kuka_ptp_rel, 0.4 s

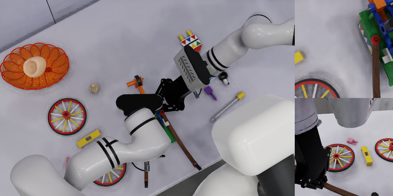R joints 33 95 -130 -81 -92 -44 124, 312 8 92, 9 70 -71, 99 -13 -1, 10. L joints -53 -95 148 106 127 82 122, 226 95 55, 5 -4 -100, -52 -85 0, 8. Camera 14 224 1205, 28 -17 -94, -53 -85 0

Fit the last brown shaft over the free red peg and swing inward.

R: GRIP(0.0)
L: PTP_REL {A1 -0.95, A2 -3.61, A3 -1.17, A4 -1.28, A5 0.54, A6 3.17, A7 -8.38}
L: GRIP(5.4)
